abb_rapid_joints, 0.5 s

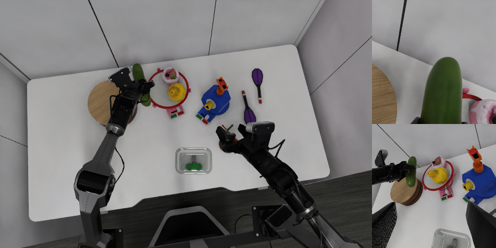R joints 33 58 -58 -7 36 42, 281 -160 358, 77 39 -51, 11 -86 -50, 74. L joints -22 121 -103 8 33 -42, 543 114 164, 63 -18 -75, 15 -93 34, 38. Camera 65 2 1257, 27 -3 -96, -13 -99 0
T_ROB_R: MoveAbsJ [32.8,57.8,-58.4,-6.7,36.0,41.7], vmax, fine, tool0;
T_ROB_R: g_MoveTo 74.3;
T_ROB_L: MoveAbsJ [-21.9,120.8,-102.8,7.9,33.0,-42.2], vmax, fine, tool0;
T_ROB_L: g_MoveTo 38.4;

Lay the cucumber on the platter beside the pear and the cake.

T_ROB_R: g_MoveTo 75.5;
T_ROB_L: MoveAbsJ [-25.3,124.5,-108.7,3.7,34.2,-36.6], vmax, fine, tool0;
T_ROB_L: g_MoveTo 28.2;
